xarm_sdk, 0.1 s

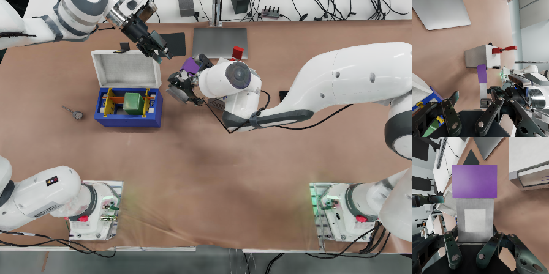R 401 154 232, 31 57 -76, -37 -67 -65, 79. L 505 197 293, -33 -62 -71, -34 -63 70, 82. Camera -16 32 933, 31 2 -95, 0 -100 -2
right.set_servo_cartesian([401.0, 153.9, 231.8, -139.6, 0.1, -28.6])
right.set_gripper_position(790)
left.set_servo_cartesian([504.9, 197.0, 293.4, 135.5, -0.1, -28.4])
left.set_gripper_position(820)

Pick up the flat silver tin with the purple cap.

right.set_servo_cartesian([425.1, 166.9, 232.2, -137.0, -0.4, -28.1])
right.set_gripper_position(380)
left.set_servo_cartesian([504.7, 197.3, 293.1, 135.5, 0.0, -28.4])
left.set_gripper_position(826)
